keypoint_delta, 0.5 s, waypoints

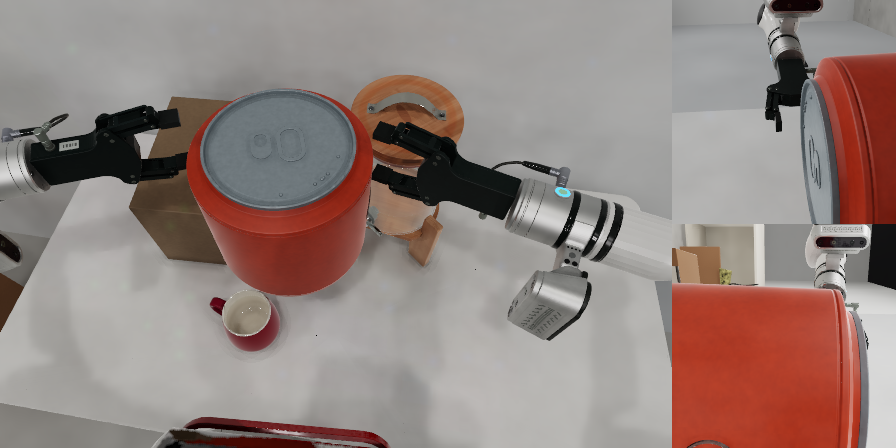R 54 381 297, -89 5 45, -5 -100 1, 62. L -175 380 316, 96 6 28, -6 100 0, 62. Camera 783, 0 87 49, 100 0 0

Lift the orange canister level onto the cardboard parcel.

R437487552488490485494490482 L472488526498487520492487515
